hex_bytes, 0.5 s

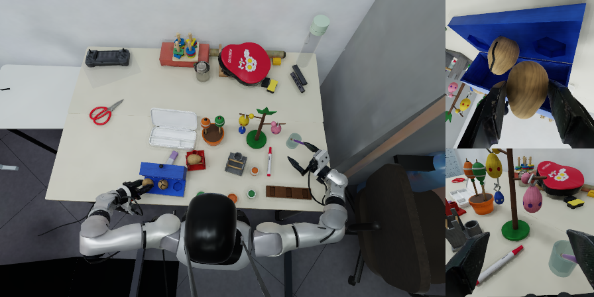R 279 853 313, -67 17 73, 74 1 67, 82. L -298 931 206, 51 69 51, -85 31 42, 41. Camera 1004, 0 94 35, 100 0 0

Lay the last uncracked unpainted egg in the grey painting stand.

8008008008008008000027966597CBA2C8CA44FFFF
